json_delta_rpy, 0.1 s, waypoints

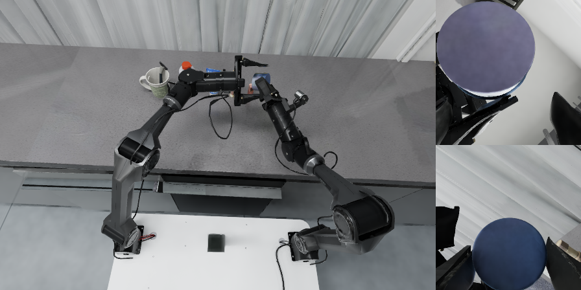R 418 -133 241, 91 38 18, 36 -47 -81, 58. L 400 -115 276, 7 -100 1, 59 5 81, 81. Camera -109 8 795, 48 0 -88, 3 -100 2

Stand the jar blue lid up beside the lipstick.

{"right": {"position": {"x": -1.5, "y": 1.4, "z": 7.5}, "rotation": {"roll": -4.8, "pitch": -3.8, "yaw": -0.8}, "grip": 0.17}, "left": {"position": {"x": 13.5, "y": 41.6, "z": -30.6}, "rotation": {"roll": 2.3, "pitch": 2.4, "yaw": 2.9}}}
